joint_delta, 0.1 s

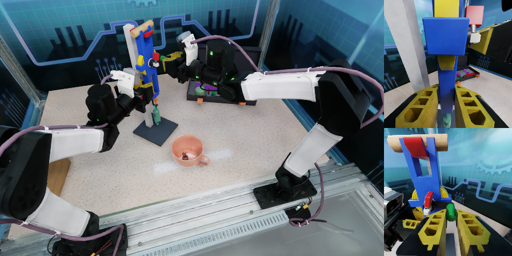R joints 35 84 57 28 -8 0, 380 -11 326, 73 69 -1, 69 -73 0, 15. L joints -26 83 37 47 18 -1, 365 63 259, 71 -70 1, -70 -71 -1, 22. Camera -225 73 694, 64 -17 -75, -26 -96 0

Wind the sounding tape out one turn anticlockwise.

R500491505499499502485 L500500500500500500478
